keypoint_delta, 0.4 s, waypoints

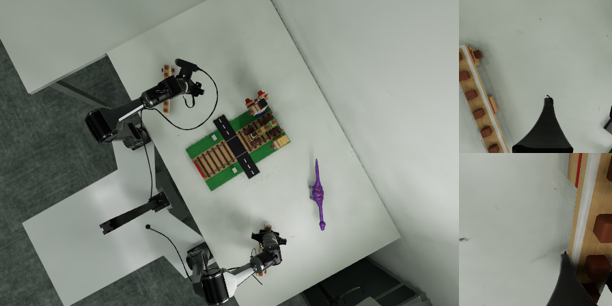R 169 1290 -295, 3 99 13, -98 1 18, 31. L -150 1169 325, 18 94 29, 93 -6 -37, 55. Camera 1331, 0 100 4, 100 0 0

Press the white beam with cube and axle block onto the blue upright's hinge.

R504467507477498512538499499 L436525493483512479465510449
